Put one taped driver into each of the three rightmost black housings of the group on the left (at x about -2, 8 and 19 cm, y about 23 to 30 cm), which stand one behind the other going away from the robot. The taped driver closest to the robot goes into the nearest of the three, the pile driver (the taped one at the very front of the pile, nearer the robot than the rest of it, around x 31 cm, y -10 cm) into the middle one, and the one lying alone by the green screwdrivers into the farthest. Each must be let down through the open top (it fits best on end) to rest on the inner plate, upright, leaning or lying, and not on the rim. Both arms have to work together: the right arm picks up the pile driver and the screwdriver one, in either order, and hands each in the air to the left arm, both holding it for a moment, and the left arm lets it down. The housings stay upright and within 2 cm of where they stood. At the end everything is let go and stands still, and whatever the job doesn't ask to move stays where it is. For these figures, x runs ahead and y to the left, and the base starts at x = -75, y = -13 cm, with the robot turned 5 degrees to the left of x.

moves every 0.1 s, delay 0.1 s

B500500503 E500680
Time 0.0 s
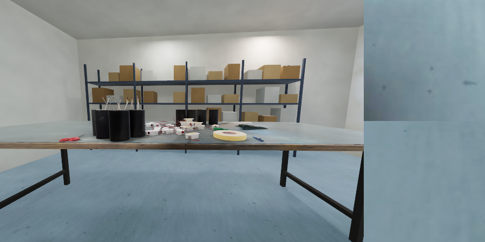C506 R605705392498570572600502502092e611663261 L394712375497568574600501502092e393666242 E500510

R504502498 E500680
R504502498 L501498501 E500638
R503502499 E500567
R503502499 E500517
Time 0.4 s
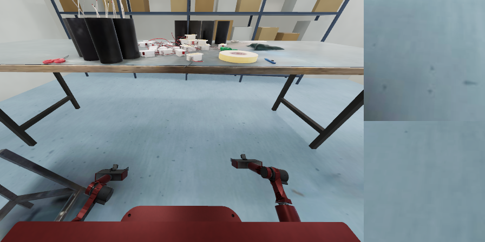C539 R602699385498570572600502501092e607658254 L391706370498568574600501501092e389660236 E500539

R503501499
R502501500
R501494500e500493500 L500493500e500493500
R501486500e500486500 L500486500e500486500
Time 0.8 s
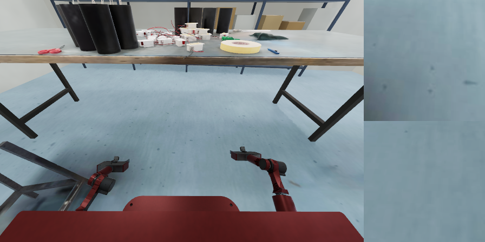C542 R602698384498570572600502501092e607656253 L391705369498568574600501501092e389658236 E500542

R501482500e500482500 L500482500e500482500
R500482500e500482500 L500482500e500482500
R500482500e500482500 L500482500e500482500
R500482500e501482500 L500482500e500482500
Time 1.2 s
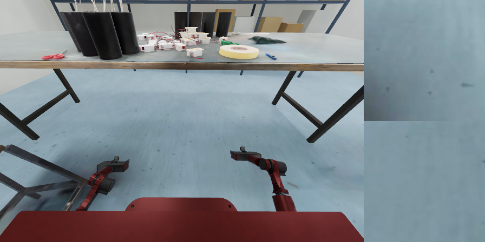C542 R605699383499570572600502500092e610657252 L394706369498568574600501501092e391659236 E500542

R500482500e501482500 L500482500e500482500
R501483500e500482500 L500482500e500482500
R501482500e500482500 L500482500e500482500
R500482500e500482500 L500482500e500482500
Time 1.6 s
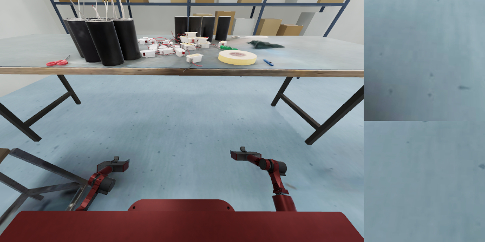C542 R608696384499570572600502500092e613655253 L397703371499568574600501501092e394657237 E500542

R500482500e500482500 L500482500e500482500
R501482500e500482500 L500482500e500482500
R500482500e500482500 L500482500e500482500
R500483500e500482500 L500482500e500482500
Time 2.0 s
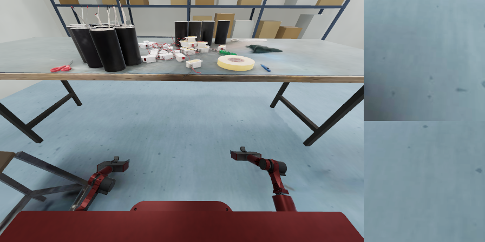C543 R602698380499570572600502499092e605657249 L391705369499568574600501500092e387659236 E500542

R501482500e500482500 L500482500e500482500
R500482500e500482500 L500482500e500482500
R500482500e500482500 L500482500e500482500
R501482500e500482500 L500482500e500482500
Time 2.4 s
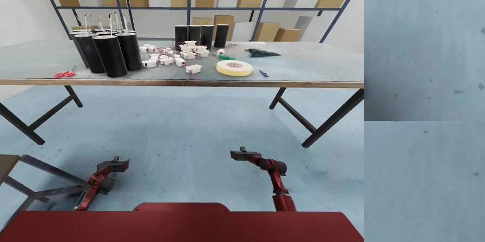C542 R603697382499570572600502500092e606655251 L391703369499568574600501500092e388657236 E500542

R501483500e500482500 L500482500e500482500
R500483500e500482500 L500482500e500482500
R500482500e500482500 L500482500e500482500
R500482500e500482500 L500482500e500482500
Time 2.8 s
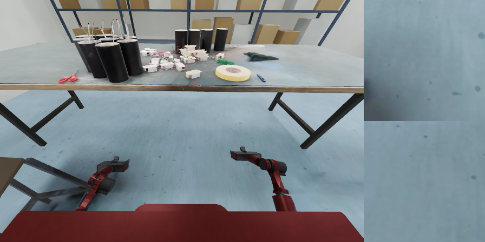C542 R604695383499570572600502499092e607654252 L392702370499568574600501500092e389656237 E500542

R500482500e500482500 L500482500e500482500
R500482500e500482500 L500482500e500482500
R501482500e500482500 L500482500e500482500
R501482500e500482500 L500482500e500482500
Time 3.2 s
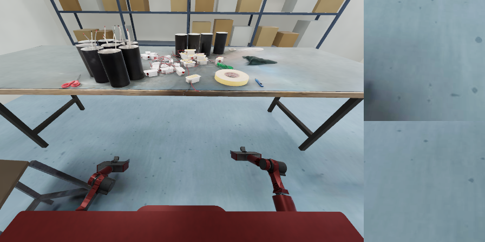C542 R604696385498570572600502501092e610655254 L393703368497568574600501502092e392657235 E500542

R500482499e500482500 L500482500e500482500
R500482500e500482500 L500482500e500482500
R500482500e500482500 L500482500e500482500
R500482500e500482500 L500482500e500482500
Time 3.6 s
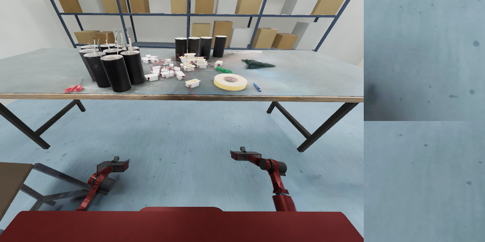C542 R607696384498570572600502501092e612654253 L395702369498568574600501501092e393656236 E500542

R500482500e500482500 L500482500e500482500
R500482500e500482500 L500482500e500482500
R500482500e500482500 L500482500e500482500
R500482500e500482500 L500482500e500482500
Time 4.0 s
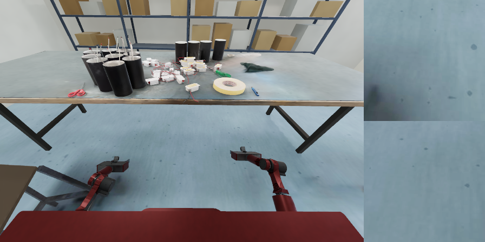C542 R605698383499570572600502500092e609657252 L393705370498568574600501501092e390659236 E500542

R500482500e500482500 L500482500e500482500
R500482500e500482500 L500482500e500482500
R500483500e500482500 L500482500e500482500
R500482500e500482500 L500482500e500482500
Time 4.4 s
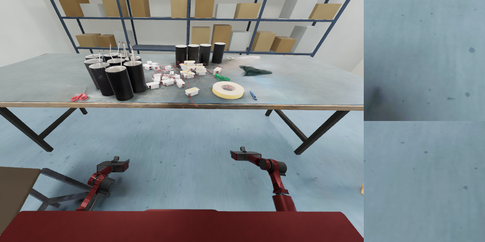C542 R603697382498570572600502500092e608656251 L391704367498568574600501501092e389658234 E500542

R500481500e500482500 L500482500e500482500
R500482500e500482500 L500482500e500482500
R500482500e500482500 L500482500e500482500
R500482500e500482500 L500482500e500482500
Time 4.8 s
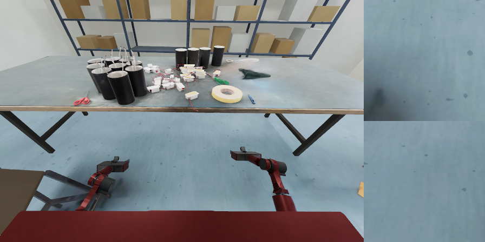C542 R604699388498570572600502501092e609658257 L393706373498568574600501501092e391660240 E500542

R500482500e500482500 L500482500e500482500
R500482500e500482500 L500482500e500482500
R500482500e500482500 L500482500e500482500
R500482500e500482500 L500482500e500482500
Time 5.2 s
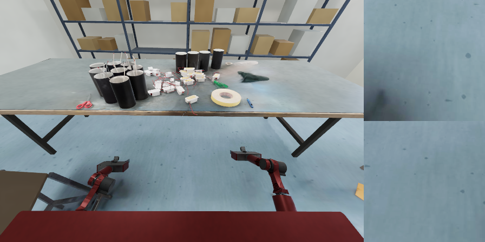C542 R606697383499570572600502500092e610656252 L394704369498568574600501501092e392658236 E500542

R500482500e500482500 L500482500e500482500
R500482500e500482500 L500482500e500482500
R500482500e500482500 L500482500e500482500
R500482500e500482500 L500482500e500482500
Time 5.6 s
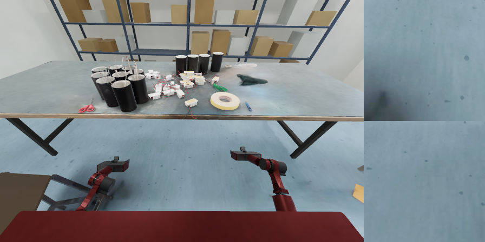C541 R605694386498570572600502500092e610653255 L393701371498568574600501501092e391655238 E500542

R501482500e501482500 L500482500e500482500
R500482500e500482500 L500482500e500482500
R500482500e500482500 L500482500e500482500
R500482500e500482500 L500482500e500482500
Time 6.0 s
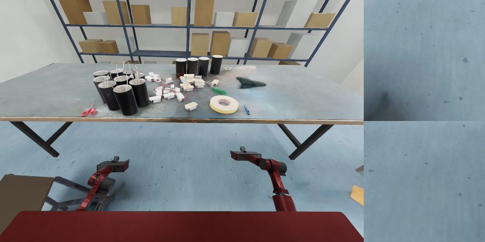C542 R605696384499570572600502500092e610655253 L394703370498568574600501501092e391657237 E500542

R500482500e500482500 L500482500e500482500
R500482500e500482500 L500482500e500482500
R500482500e500482500 L500482500e500482500
R500488500e500488500 L500488500e500488500
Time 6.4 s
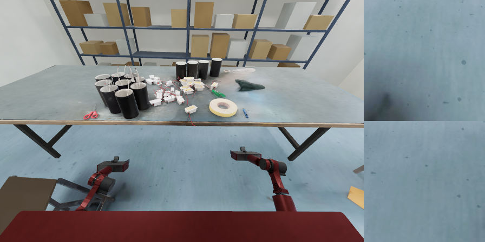C542 R606697387499570572600502500092e610656256 L394704373499568574600501501092e391658240 E500542

R500495500e500495500 L500495500e500495500
Re500498500 Le500498500
Re500498500 Le500498500
Re500498500 Le500498500
Re500498500 Le500498500
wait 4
R501498498500499500500 L496496499
R502495495500498499500 L492492497501500500500
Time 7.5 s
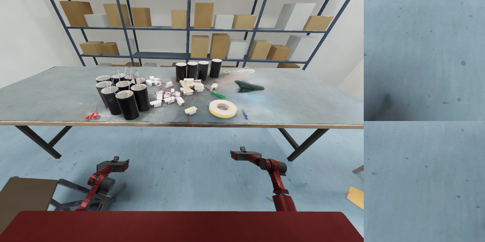C541 R603699385498570572600502501092e609658253 L392705370498568574600501501092e389660237 E500542

R504491489500495498500 L482483493502500500500
R506487484501493498500 L474476490503500500500
R510482478501490497495 L463467487504500501495
R512478473501488496495 L457461484505500501495
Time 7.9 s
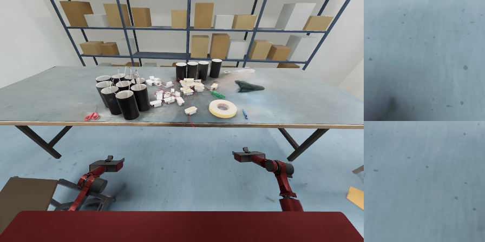C541 R605694380494569572600499509090e615657249 L383697367498565576600501501091e381658232 E500542

R514473468501486495494 L452458482506500501494
R515471463501484494495 L451457481505500500495
R516470462501484494495 L451457482505500500495
R517469462501484494500 L451456482506501501495
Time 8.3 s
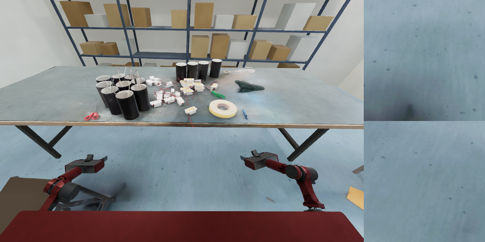C541 R610683366483569571595491531082e633653238 L363679360498559581600501501084e362651223 E500542

R517469462501483494494 L451456481506501501494
R517469461501483494495 L452456482505500501495
R517469461501484494495 L452456482505500501494
R516469462501484494500 L452456482505500500500
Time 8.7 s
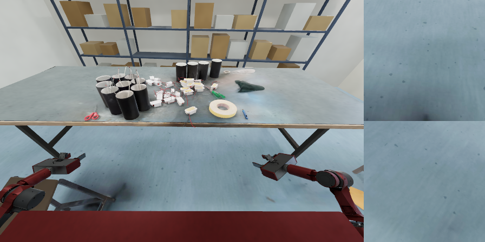C541 R617670349472569566583483553075e653642227 L343660353498551586600502501077e342636211 E500542

R516468462501483495494 L452456481505500500495
R516469461501483495495 L452456482505500501500
R516469461501483494495 L463457484504502501495
R516469461501484494500 L475459486502503501500
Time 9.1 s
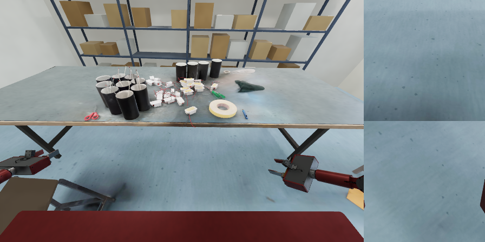C541 R623656333461570560565475572067e669625216 L323641345498544590600502501071e327614201 E500542

R515469462501484494494 L496461491499505502500
R514470462501484495495 L513462495497507503500
R508469468500486496500 L535464499494510504500
R503468473499488496500 L550466502491512505500
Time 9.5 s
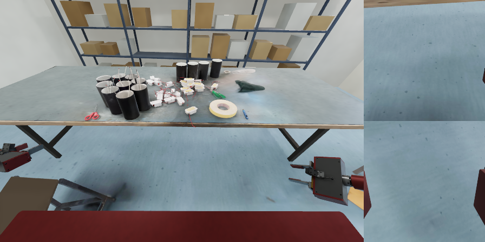C541 R629643317454573551544469584061e678608206 L323624342504545589600505493069e317593199 E500542

R496464481500489497500 L557466504491513505500
R490464487500491498500 L558466505491513505500
R483462496500493499495 L559464505491513505500
R478460501499495499495 L560463505491513505500
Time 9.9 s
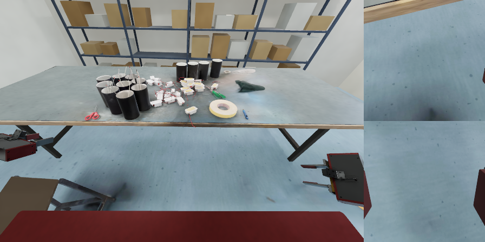C541 R626628310450575544530468590059e683597207 L346610344516558580596510474069e310581212 E500542

R474458505499496499500 L560463505491513505500
R472459508499497500500 L559463505491513505500
R471459508499497500500 L559463505492513505500
R471459508499497500500 L559463505492513505500
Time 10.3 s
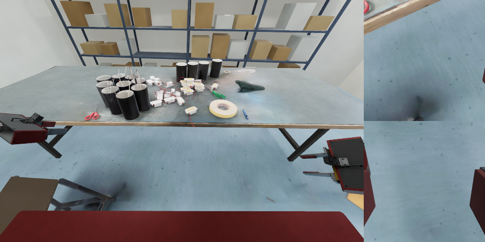C541 R615611312447575540526470592056e691577219 L372595345526570567589511455069e305568239 E500542

R471459508498497500500 L559462505491513505500
R471459508498497499500 L559462505491513505500
R471460508499497499500 L559463504492513505500
R471460507499497500500 L559463504492513506500
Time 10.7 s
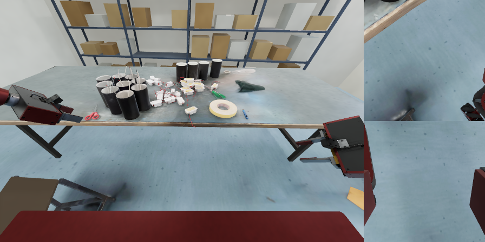C541 R601591316446576535522472594056e693544232 L400577347533580550576509436069e314540269 E500542

R474464507498497500500 L558465504491513506500
R477468506 L556466503491512505500e548446541
R482475505499498500500 L547472502493510504500e543460532
R485480504 L539478502494508503500
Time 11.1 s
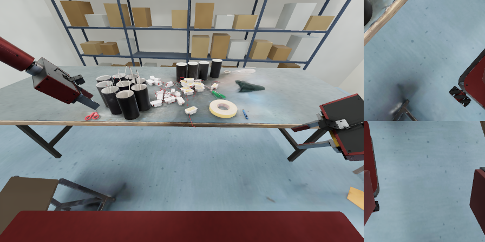C541 R593579318445577532519474595056e689529240 L420565349533587535565506424069e329519284 E500542

R490487503 L526485501496505502500
R494491502 L516491500497503501500
R497496501 L507496501
L502499501
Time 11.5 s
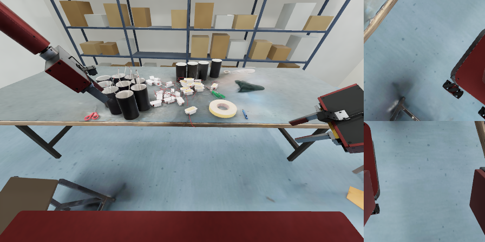C541 R589574319444577531518475595056e687524243 L429560350533590528560503420069e339511290 E500542

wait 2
B505498502
B510497504
B514495505
B517494507
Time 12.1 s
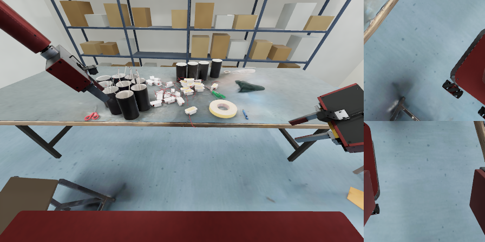C541 R589574320444577531518475595056e687524244 L429559350533590528560503420069e340511291 E500542

B518493508
B518493508
B518493508
B518494508
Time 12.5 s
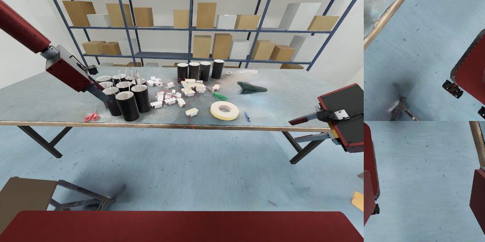C542 R590573319444577531518475595056e688522243 L431558348533590528560503420069e341509289 E500542

B519494508
B519494508
B519493508
B518493508
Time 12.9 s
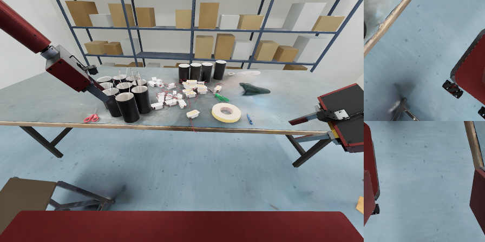C542 R590568320445577532520475595056e686518242 L431554353534590527558503419069e340505295 E500542

B518493508
B518493508
B518493508
B519493509
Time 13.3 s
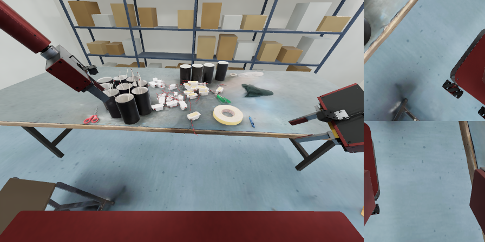C542 R589574319444577531518475595056e688523244 L430559349533590528560503420069e340510289 E500542

B519493509
B519493508
B518493508
B518493508
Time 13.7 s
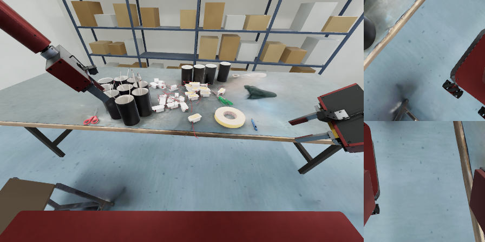C542 R590571320444577531518475595056e688521245 L430557350533590528560503420069e341508290 E500542

B518494508
B518494508
B518494508
B518493509
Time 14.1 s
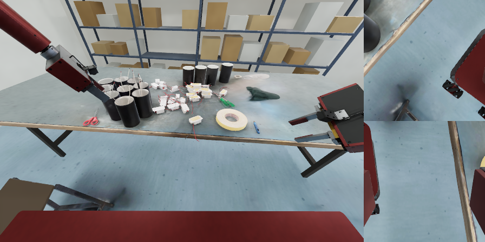C542 R590573320444577530517475595056e689523245 L430559348533590528561503421069e341510287 E500542

B518493508
B519493508
B519493509
B519493508
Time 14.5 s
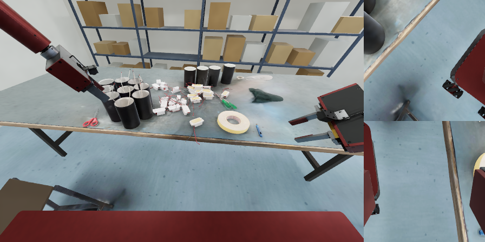C542 R590574321444577531518475595056e688524246 L430560350533590528560503420069e341511290 E500542

B518493508
B518493508
B518493508
B518493508
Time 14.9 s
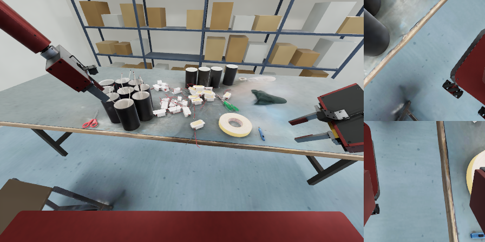C542 R590567321444577531518475595056e688517246 L430553351533590528560503420069e340504292 E500542

B518493508
B518493509
B518494509
B519494508
